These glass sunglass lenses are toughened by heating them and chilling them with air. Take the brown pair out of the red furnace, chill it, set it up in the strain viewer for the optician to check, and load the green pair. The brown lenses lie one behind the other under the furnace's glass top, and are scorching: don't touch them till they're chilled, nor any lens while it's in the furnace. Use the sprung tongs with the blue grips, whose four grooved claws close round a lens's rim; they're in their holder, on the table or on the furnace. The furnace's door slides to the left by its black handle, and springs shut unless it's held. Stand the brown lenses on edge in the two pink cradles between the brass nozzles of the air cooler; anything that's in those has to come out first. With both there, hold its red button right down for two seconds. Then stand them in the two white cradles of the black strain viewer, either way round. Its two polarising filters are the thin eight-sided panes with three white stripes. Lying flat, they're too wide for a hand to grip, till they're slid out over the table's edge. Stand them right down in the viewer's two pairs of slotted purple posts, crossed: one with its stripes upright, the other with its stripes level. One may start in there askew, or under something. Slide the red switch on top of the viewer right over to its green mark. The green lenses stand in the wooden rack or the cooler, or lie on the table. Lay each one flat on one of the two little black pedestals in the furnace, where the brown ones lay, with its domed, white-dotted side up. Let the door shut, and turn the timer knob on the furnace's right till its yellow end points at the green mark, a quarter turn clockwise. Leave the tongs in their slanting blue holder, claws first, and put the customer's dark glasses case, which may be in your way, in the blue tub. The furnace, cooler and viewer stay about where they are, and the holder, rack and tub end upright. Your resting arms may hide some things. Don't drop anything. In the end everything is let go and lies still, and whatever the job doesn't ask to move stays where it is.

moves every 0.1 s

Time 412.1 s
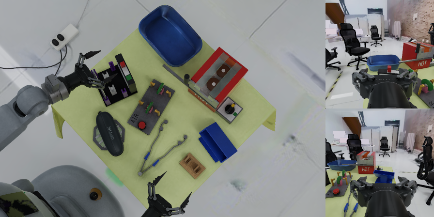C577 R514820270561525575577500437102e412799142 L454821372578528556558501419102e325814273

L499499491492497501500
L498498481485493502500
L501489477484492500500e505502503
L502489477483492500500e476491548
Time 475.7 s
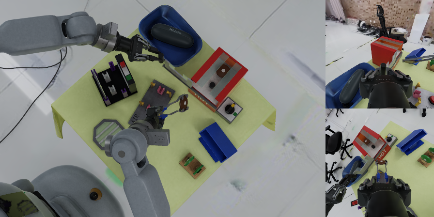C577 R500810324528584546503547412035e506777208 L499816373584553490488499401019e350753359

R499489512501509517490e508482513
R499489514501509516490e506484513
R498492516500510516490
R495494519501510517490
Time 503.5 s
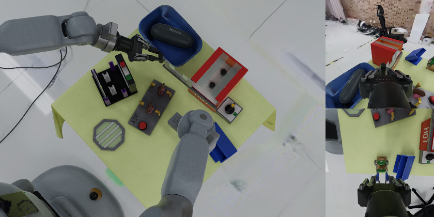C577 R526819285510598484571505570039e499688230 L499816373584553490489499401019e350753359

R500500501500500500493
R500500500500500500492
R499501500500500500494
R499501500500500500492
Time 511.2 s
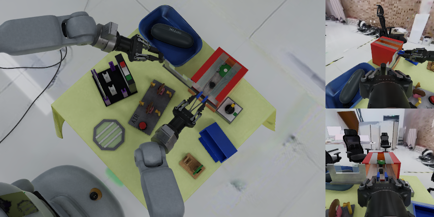C577 R535830343563529572575501434035e512763213 L499816373584553490489499401019e350753359

R499501502
R498500502
R498500501
R498500501
R498500502
R498500501
R498500501
R498500501
R498500501
R498500501
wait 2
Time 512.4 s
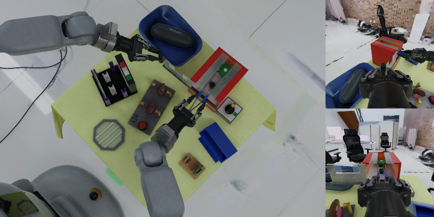C577 R535831343563529572575501434036e512763214 L499816373584553490489499401019e350753359

hold
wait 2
R499502501
R498504501
R499503501
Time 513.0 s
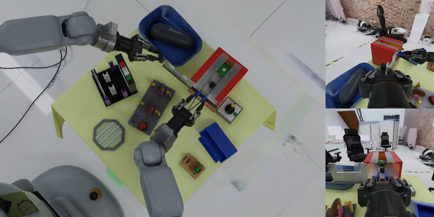C577 R534831344563529572576501434036e512763214 L499816373584553490489499401019e350753359

hold
hold
hold
R501500499501499499514
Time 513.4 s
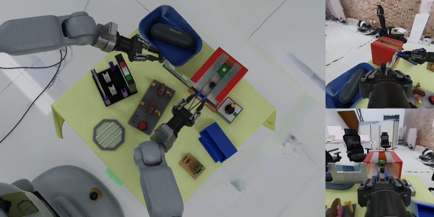C577 R534831344562529573576501435037e512763214 L499816373584553490489499401019e350753359

R500500499501499499507
R501502498
R502501499
R502500499
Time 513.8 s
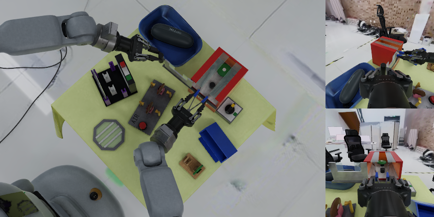C577 R534832344562528573576501435045e512764214 L499816373584553490489499401019e350753359

hold
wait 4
R491500488
R481500477
R478502476
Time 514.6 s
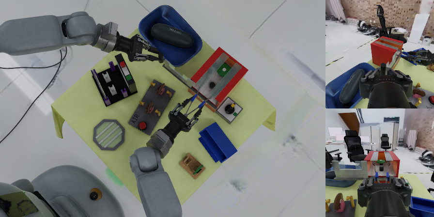C577 R530831338563527573576500435045e512763211 L499816373584553490489499401019e350753359

R476502476
R476501474
R477503476e499508481
R477502475e498510479
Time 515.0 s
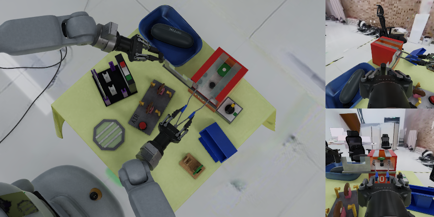C577 R521831329562527573576501435045e513765205 L499816373584553490489499401019e350753359

R476502473
R477502476
R477501476498499501500
R478499472497499501500
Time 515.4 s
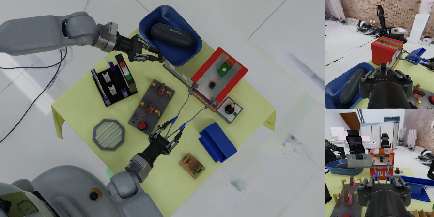C577 R513831318562528573576500435045e513765198 L499816373584553490489499401019e350753359

R479499475497498501500e498505477
R490492481491494500500e504489470
R501485484486491500500
R510472489486490500500
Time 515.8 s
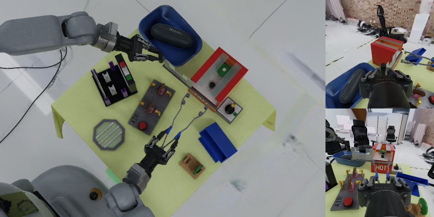C577 R509829310555540573582491444045e515759187 L499816373584553490489499401019e350753359

R509473490485489500500
R510473491484488499500
R510473491485489499500
R511472491485489499500
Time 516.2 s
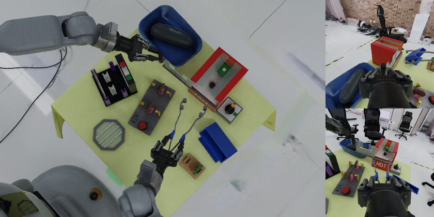C577 R512821306542558570591480462045e517742177 L499816373584553490489499401019e350753359

R511473491485489499500
R513473491485489498500e498473486
R512475491485489498500
R513477491485490499500
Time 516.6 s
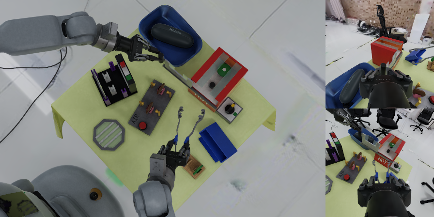C577 R515813301531574560595474484045e516729172 L499816373584553490489499401019e350753359

R514479491485490499500
R514482491485490499500e495427521
R515485489483489498500e488413532
R519485489483489496500
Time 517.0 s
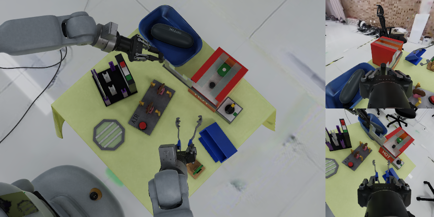C577 R517807297521586546596474507045e513705180 L499816373584553490489499401019e350753359

R519487489484490496500
R516491487483490498500e477445537
R516493487483490498500e477453540
R517493490484490497500
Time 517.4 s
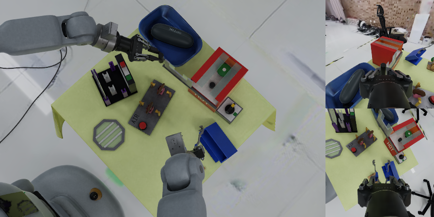C577 R521805292516595527593476528045e505685195 L499816373584553490489499401019e350753359

R515495490484489498500
R513497489483489499500e476474545
R514497491484490498500e472475550
R516496490484489497500
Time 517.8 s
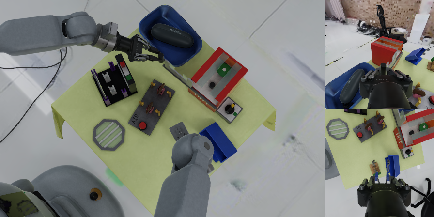C577 R525804286514599507586485548045e497676212 L499816373584553490489499401019e350753359

R514498489483489498500
R512499491485491499500e482497540
R509500494488492499500e485500534
R510499494490493499500
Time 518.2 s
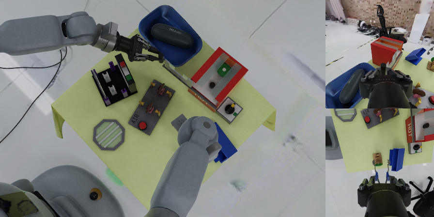C577 R529804282515598489579496562045e490675225 L499816373584553490489499401019e350753359

R504500498494496499500
R504500498495497499500
R505499495492495500500e501507510
R506500495491494500500e503510511
